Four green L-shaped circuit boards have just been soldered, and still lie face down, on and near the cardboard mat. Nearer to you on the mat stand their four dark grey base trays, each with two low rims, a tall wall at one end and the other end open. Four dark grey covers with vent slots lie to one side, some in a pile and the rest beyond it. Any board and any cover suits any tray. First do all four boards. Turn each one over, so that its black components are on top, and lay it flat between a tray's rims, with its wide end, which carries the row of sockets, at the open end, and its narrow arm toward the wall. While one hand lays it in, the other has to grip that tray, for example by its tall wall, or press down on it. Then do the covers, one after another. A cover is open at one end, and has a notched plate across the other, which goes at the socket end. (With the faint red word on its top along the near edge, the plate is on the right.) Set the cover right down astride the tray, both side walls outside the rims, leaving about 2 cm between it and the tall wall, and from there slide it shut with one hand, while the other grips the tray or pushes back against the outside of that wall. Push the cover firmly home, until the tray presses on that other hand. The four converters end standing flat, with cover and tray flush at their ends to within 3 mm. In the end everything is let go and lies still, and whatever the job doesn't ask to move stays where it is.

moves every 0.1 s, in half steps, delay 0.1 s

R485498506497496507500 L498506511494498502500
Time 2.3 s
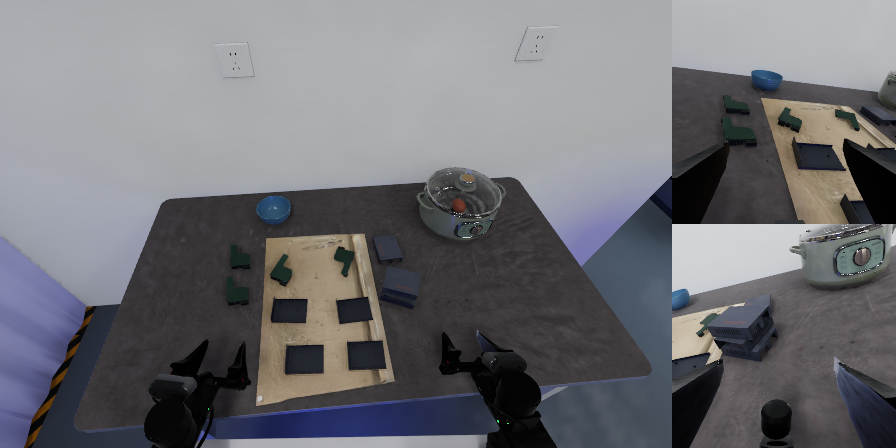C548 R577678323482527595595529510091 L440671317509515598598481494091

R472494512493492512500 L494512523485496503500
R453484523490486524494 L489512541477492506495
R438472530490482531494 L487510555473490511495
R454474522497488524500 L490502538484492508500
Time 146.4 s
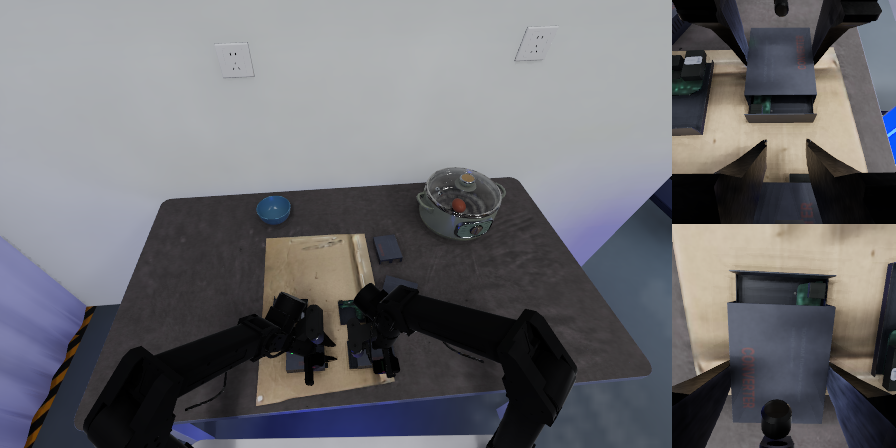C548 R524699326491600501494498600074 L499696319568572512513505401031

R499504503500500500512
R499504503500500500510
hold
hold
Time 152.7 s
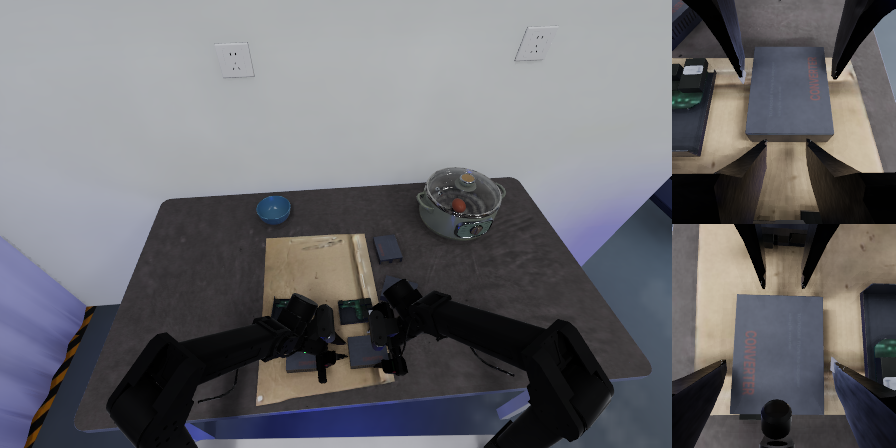C548 R524694328454589498495499600086 L505697323568572515516505401031

R539468536498512501500 L475462559497500514500
R543486548497514502500 L473486560496500515500
R542498551498514501500 L473502557495500518500
R541496552498514501500 L475518556495500518500
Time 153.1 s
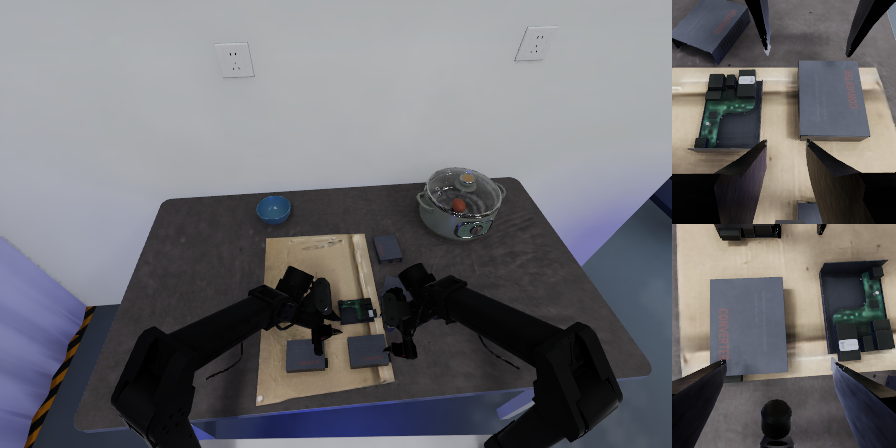C548 R531690336454589502503499600086 L502690335564575515517506402031

R541496557499516503500 L478532556497500517500
R541498557499516503500 L477542552496500515500
R541498557499516503500 L483532536498500511500
R541498557498516504500 L487524523498500508500
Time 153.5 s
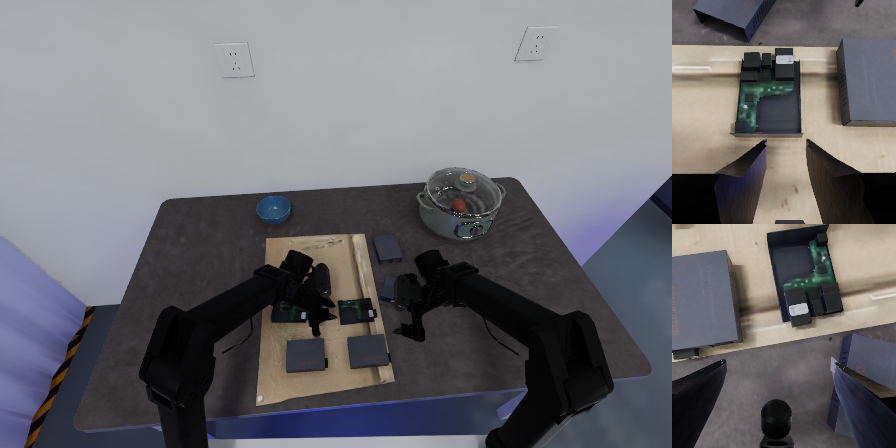C548 R540690347454588507515499599086 L499695346558580514517505402031

R541498557498516504500 L492520517500500507500
R535498548499514503500 L492516510499500506500
R527498540499510503500 L495510503
R521498531499508503500 L496508501
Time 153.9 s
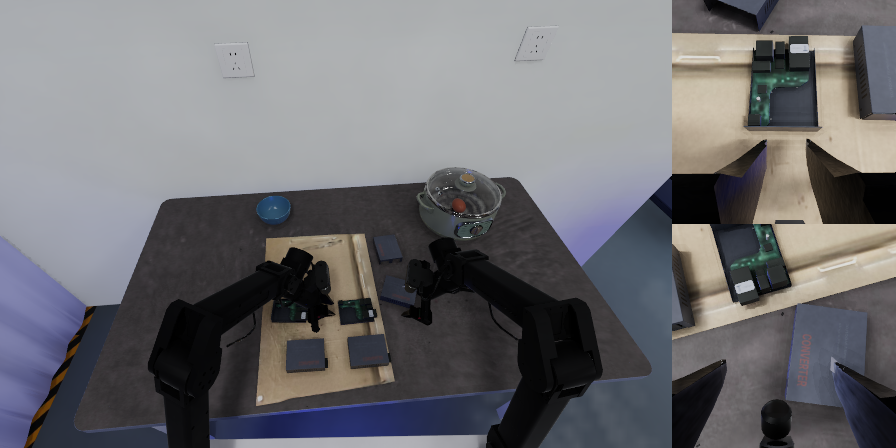C548 R548690358453588512525500597086 L498697348556582515517506402031

R518498526498508501500 L497508499
R514498520498506501500 L497508499
R510500515 L497508499
R509500513498504501500 L497508499
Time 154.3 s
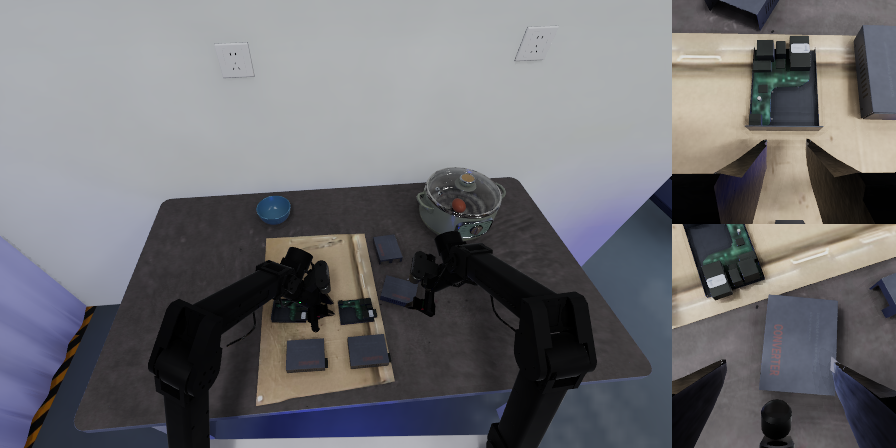C548 R552690364454587515530499596086 L498697349556582515517506402031

R508500512 L497506499
R508498512499504503500 L497504499
R507500510
R507498510498504501500
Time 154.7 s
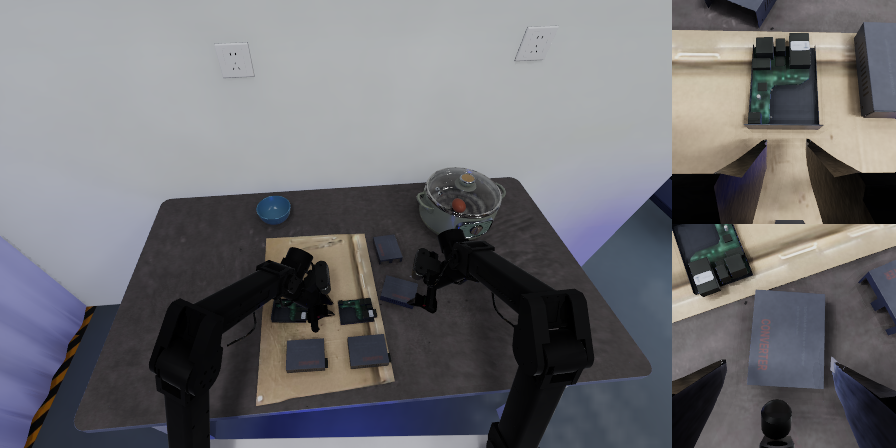C548 R554690366454587516531500595086 L498698349555582514517505402031

R503500505
hold
hold
hold
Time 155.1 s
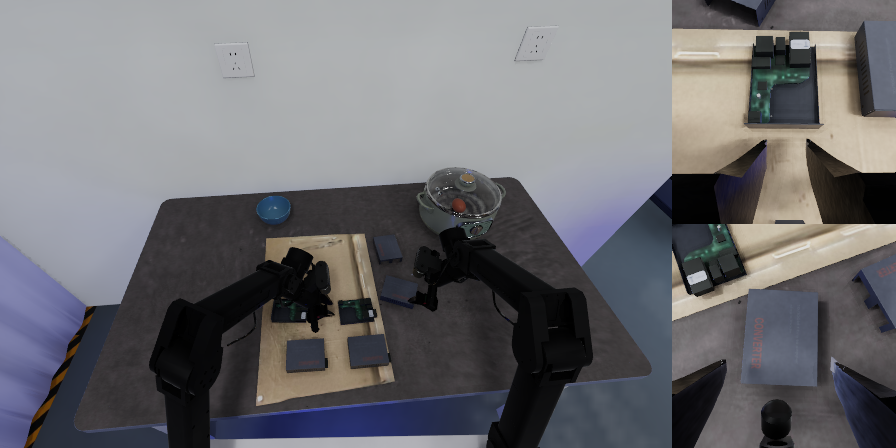C548 R554690367454587516533500595086 L497698349555582514517505402031

hold
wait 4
R495510503
R489520505
R486526507
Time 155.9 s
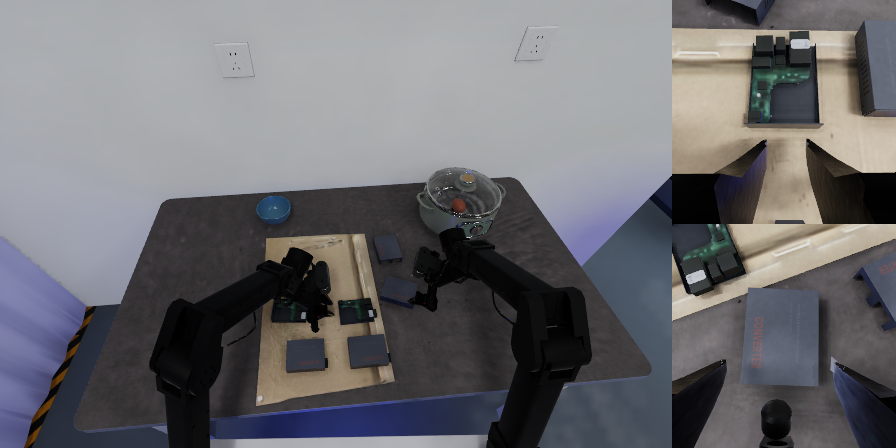C548 R554691367454587516533501594086 L497698349555582514517505402031

R485526506
R488524503
R491520504
R493518505501502497500
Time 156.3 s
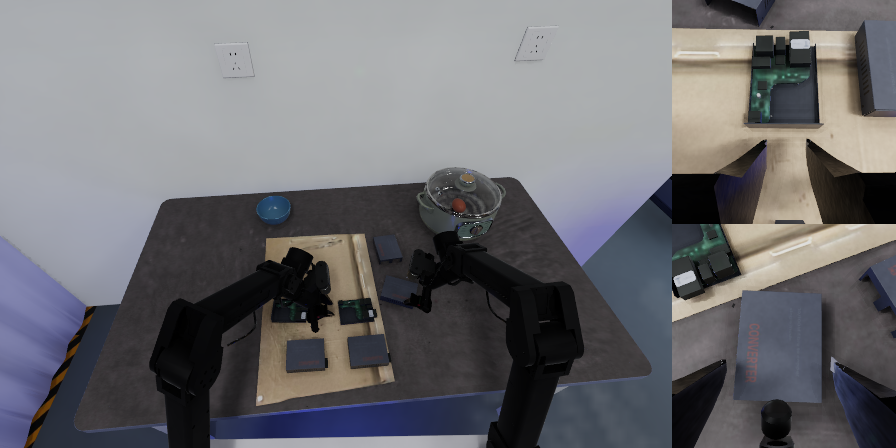C548 R552695368453587516533501594086 L497698349555582514517505402031

R497514502
R496514501
R496516501
R497518502
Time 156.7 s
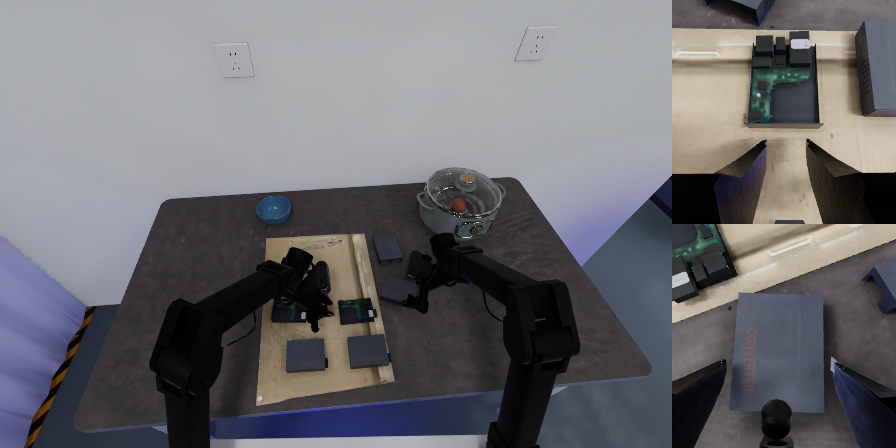C548 R550697369454587516534501594086 L497698349555582514517505402031

R498512501499500498460
R500506500501500497460
R500504500502500499460
R502504499502500499460
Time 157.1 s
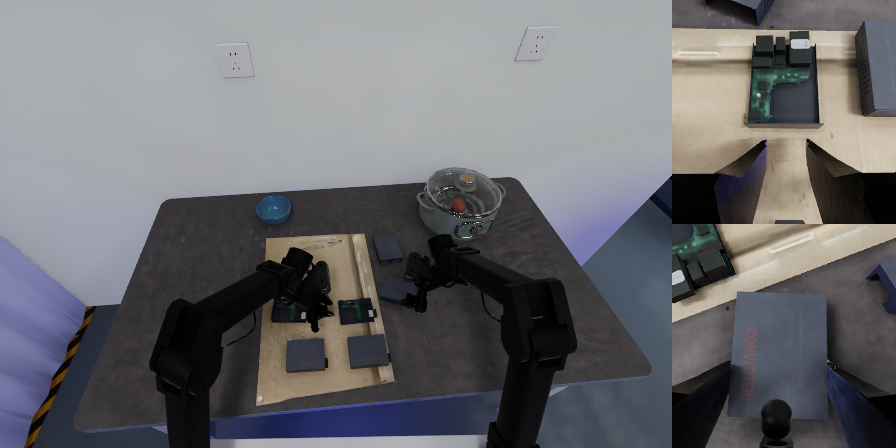C548 R550699369454587516534501594074 L497698349555582514517505402031

R500504500502500499460
R500504500
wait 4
R500482500
R502460499
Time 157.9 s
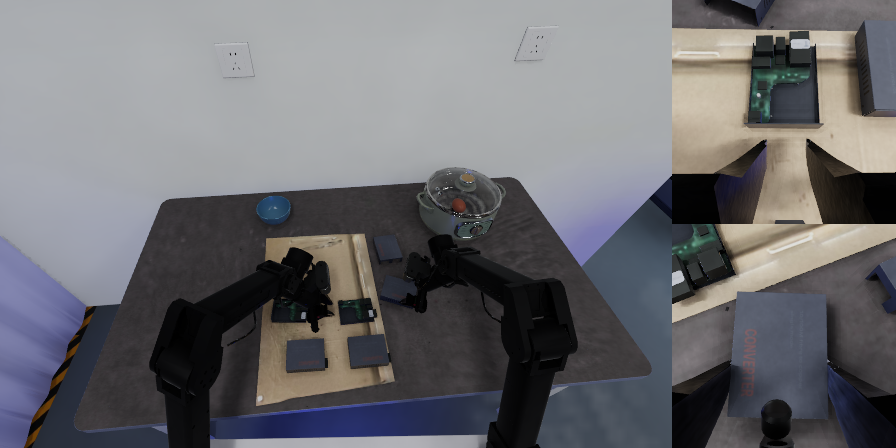C548 R550699369454587516534501594074 L497698349555582514517505402031

R486438490502492499490
R468426485506484501490
R473448485503486501490
R463464477504480499490
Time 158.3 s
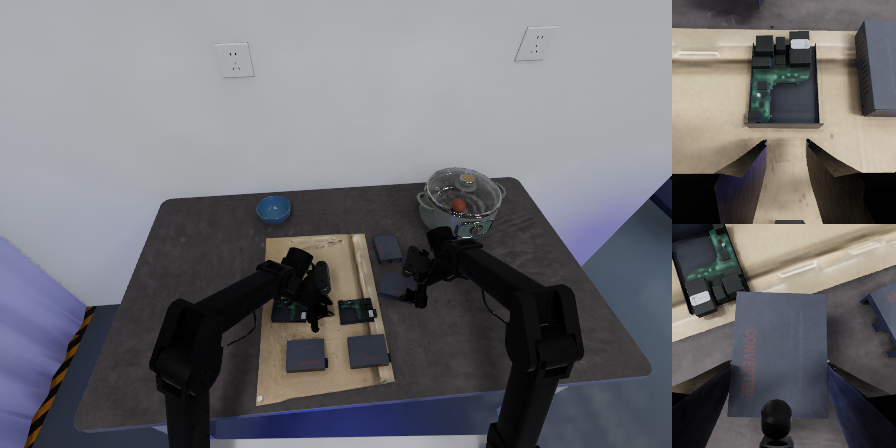C548 R546688367453587515528499596074 L497698349555582514517505402031

R450468469507472500490
R458472478507478500490
R460486481508478502490
R458496478507476500490
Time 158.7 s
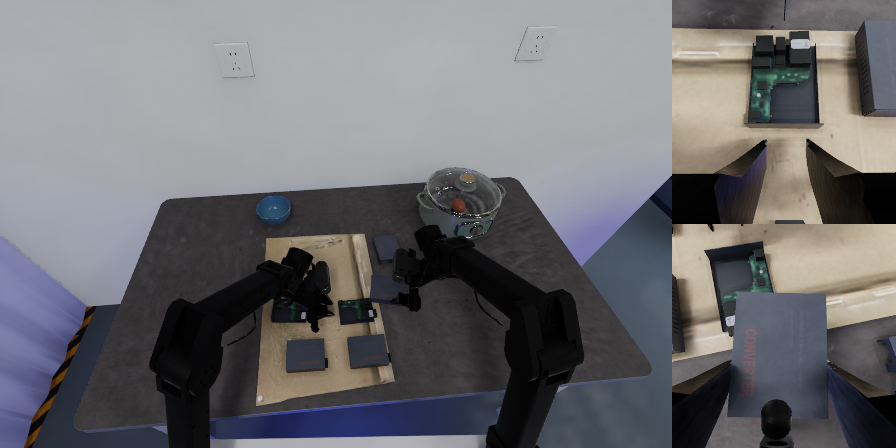C548 R539685362453587511516496599074 L497698349555582514517505402031

R459496479506478501490
R467504484506482501490
R475510488506486501490
R475512488506486501490
